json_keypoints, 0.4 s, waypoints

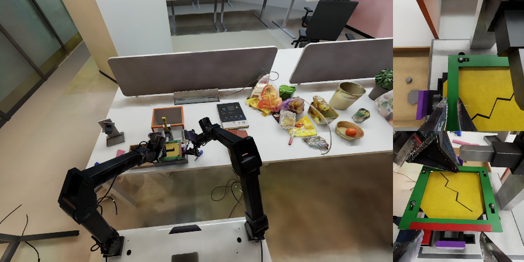R 414 -17 92, -2 84 -54, 100 3 0, 65. L 409 114 98, 64 1 -77, 2 -100 0, 14. Camera -89 -68 831, 64 -3 -77, -9 -100 -3
{"right": {"points": [416.6, -118.0, 156.6, 371.7, -17.8, 92.3, 456.5, -15.6, 92.4]}, "left": {"points": [332.3, 112.1, 190.2, 409.0, 97.0, 97.7, 408.3, 130.5, 97.7]}}

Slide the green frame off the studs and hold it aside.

{"right": {"points": [416.4, -117.3, 158.1, 371.5, -18.0, 92.2, 456.5, -15.9, 92.4]}, "left": {"points": [332.0, 112.2, 204.0, 408.9, 103.7, 111.7, 408.4, 123.8, 111.7]}}
